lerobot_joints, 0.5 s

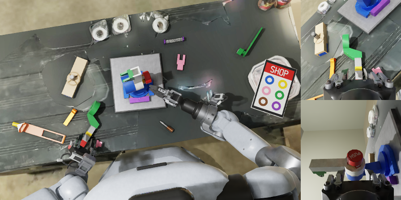R joints -57 63 -20 50 100 -19 -62, 380 -54 121, 60 80 -1, -2 1 -100, 52. L joints 69 -34 36 -103 -27 19 -37, 251 216 62, 59 -12 -80, -62 -70 -36, 39. Camera 118 1 1500, 16 -3 -99, -18 -98 0
{"right_j1.pos": -57.3, "right_j2.pos": 63.3, "right_j3.pos": -20.2, "right_j4.pos": 49.5, "right_j5.pos": 99.7, "right_j6.pos": -18.9, "right_j7.pos": -61.6, "right_grip.pos": 58, "left_j1.pos": 68.9, "left_j2.pos": -34.4, "left_j3.pos": 36.4, "left_j4.pos": -103.0, "left_j5.pos": -27.2, "left_j6.pos": 18.7, "left_j7.pos": -36.6, "left_grip.pos": 44}

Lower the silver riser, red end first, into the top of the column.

{"right_j1.pos": -57.3, "right_j2.pos": 63.3, "right_j3.pos": -20.2, "right_j4.pos": 49.5, "right_j5.pos": 99.7, "right_j6.pos": -18.9, "right_j7.pos": -61.6, "right_grip.pos": 58, "left_j1.pos": 69.1, "left_j2.pos": -34.5, "left_j3.pos": 36.7, "left_j4.pos": -102.7, "left_j5.pos": -27.2, "left_j6.pos": 18.3, "left_j7.pos": -36.3, "left_grip.pos": 43}
